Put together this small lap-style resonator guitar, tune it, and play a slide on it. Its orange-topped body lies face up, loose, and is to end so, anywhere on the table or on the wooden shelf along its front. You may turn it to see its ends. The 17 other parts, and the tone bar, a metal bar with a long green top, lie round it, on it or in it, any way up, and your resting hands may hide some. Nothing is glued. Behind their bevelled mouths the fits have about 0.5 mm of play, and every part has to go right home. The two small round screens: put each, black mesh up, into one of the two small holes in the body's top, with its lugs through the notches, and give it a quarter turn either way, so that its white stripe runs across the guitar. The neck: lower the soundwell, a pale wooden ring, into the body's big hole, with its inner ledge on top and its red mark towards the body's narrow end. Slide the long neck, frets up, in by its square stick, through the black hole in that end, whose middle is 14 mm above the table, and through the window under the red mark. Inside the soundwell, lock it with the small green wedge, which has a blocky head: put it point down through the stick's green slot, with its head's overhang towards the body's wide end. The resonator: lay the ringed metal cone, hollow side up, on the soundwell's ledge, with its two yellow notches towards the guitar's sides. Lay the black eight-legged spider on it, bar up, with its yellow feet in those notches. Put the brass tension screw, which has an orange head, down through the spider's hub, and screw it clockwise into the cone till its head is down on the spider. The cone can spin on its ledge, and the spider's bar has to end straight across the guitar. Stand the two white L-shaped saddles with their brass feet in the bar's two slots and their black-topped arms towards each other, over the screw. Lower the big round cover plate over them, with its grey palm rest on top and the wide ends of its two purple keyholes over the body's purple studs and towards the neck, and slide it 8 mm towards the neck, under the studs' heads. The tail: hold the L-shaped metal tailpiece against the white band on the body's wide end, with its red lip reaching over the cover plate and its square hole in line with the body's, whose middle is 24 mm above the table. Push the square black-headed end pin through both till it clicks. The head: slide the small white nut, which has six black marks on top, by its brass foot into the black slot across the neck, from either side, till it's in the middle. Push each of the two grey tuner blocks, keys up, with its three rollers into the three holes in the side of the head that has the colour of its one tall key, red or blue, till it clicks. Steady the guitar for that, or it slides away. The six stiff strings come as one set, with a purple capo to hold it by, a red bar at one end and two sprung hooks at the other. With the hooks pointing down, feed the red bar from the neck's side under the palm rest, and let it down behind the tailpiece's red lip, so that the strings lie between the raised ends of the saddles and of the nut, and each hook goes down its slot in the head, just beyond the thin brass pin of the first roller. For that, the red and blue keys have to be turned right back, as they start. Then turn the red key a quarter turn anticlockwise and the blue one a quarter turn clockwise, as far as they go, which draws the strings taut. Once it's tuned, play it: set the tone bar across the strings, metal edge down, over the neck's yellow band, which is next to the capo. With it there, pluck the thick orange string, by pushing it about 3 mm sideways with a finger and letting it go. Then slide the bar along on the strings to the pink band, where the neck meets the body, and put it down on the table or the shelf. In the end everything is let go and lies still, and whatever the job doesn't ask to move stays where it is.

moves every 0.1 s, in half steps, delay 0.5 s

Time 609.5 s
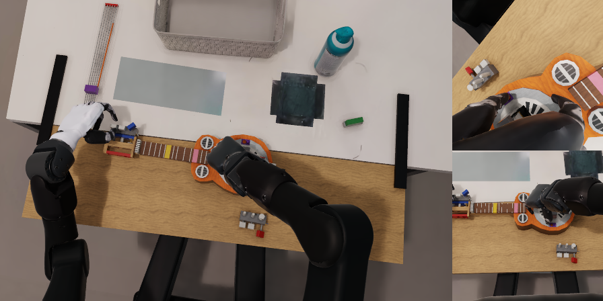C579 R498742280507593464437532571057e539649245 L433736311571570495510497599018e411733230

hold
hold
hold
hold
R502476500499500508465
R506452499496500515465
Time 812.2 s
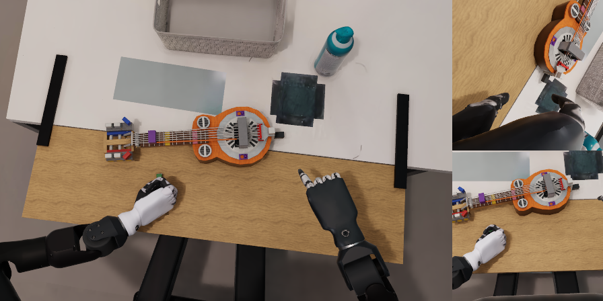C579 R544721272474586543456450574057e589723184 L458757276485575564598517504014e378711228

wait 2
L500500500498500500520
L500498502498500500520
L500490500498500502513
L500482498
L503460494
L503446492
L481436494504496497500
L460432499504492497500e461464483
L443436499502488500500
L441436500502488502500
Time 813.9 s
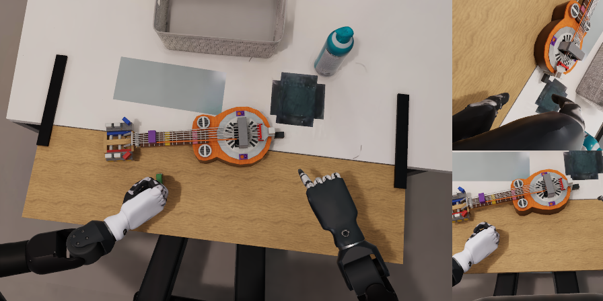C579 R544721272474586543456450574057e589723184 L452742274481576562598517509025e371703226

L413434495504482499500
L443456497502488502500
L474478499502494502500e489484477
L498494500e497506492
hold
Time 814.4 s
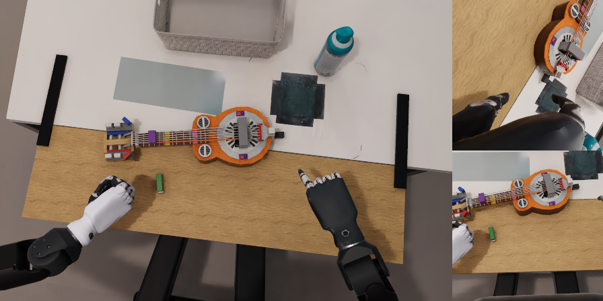C579 R544721272474586543456450574057e589723184 L434729272472576558596518522025e361689217

hold
hold
hold
hold
hold
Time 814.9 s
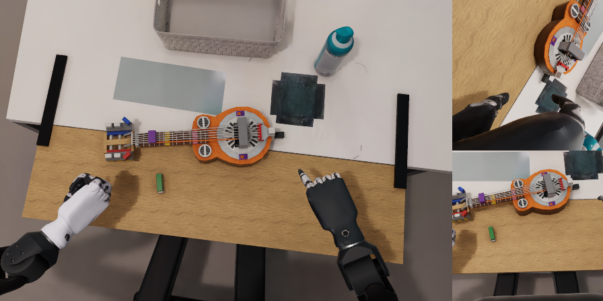C579 R544721272474586543456450574057e589723184 L425722272468575557594518529025e356680211

hold
hold
hold
hold
hold
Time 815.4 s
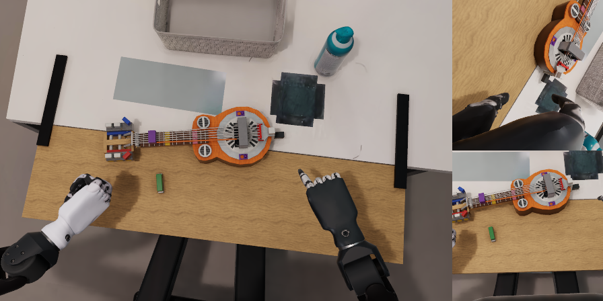C579 R544721272474586543456450574057e589723184 L425722272468575557594517529025e356681211

hold
hold
hold
hold
hold
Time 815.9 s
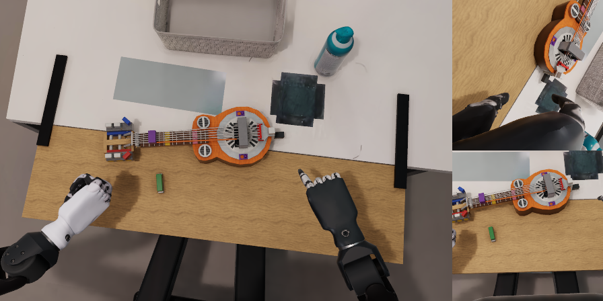C579 R544721272474586543456450574057e589723184 L425722272468575557594517529025e356681211

done
